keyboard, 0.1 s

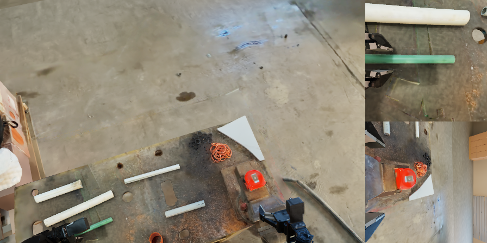R 338 1093 269, -18 58 80, 98 0 22, 107. L -435 1309 188, 19 96 21, 39 13 -91, 36. Camera 1337, 0 87 49, 100 0 0

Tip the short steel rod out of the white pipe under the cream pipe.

L> d9 r14 w8 l1
